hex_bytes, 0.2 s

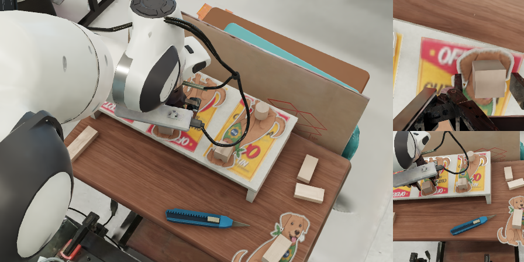R -60 857 532, 1 100 1, -97 1 25, 55. Camera 962, 0 86 51, 100 0 0

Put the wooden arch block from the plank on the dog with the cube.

7FE7F78028008008005E8
